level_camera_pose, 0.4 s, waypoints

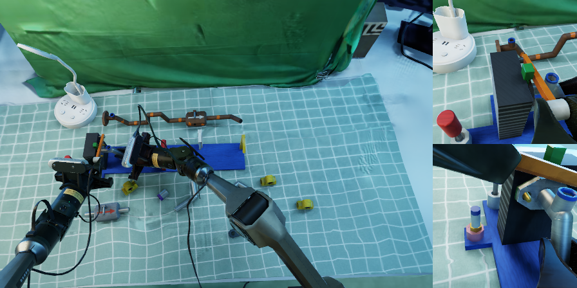R -277 836 366, -92 33 24, 21 -12 97, 15. L -320 773 314, 11 47 88, 99 0 -13, 20. Camera 902, 1 90 43, 100 -2 0
R431709342408533524521488597015 L420693329511547588599500487020

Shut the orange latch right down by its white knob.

R430708341409535523520486597000 L420697328511547588599500487007
